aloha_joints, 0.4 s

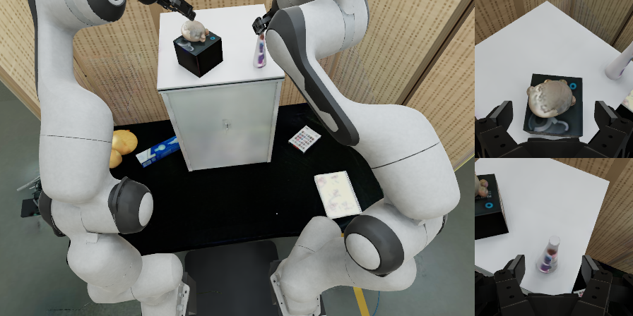R joints 52 -28 -29 -92 -17 108 -52, 512 -187 745, 62 18 -76, 40 -91 11, 60. L joints 4 2 -16 -59 -19 95 -18, 564 45 773, 45 -44 -78, -69 -72 1, 84. Camera -158 -39 1191, 52 -4 -85, -11 -99 -2
[0.064, 0.033, -0.280, -1.021, -0.336, 1.651, -0.318, 0.99, 0.902, -0.495, -0.511, -1.601, -0.298, 1.879, -0.902, 0.71]

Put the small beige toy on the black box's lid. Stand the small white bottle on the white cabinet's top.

[0.062, 0.048, -0.283, -0.979, -0.321, 1.639, -0.328, 0.99, 0.902, -0.500, -0.512, -1.606, -0.293, 1.881, -0.903, 0.71]
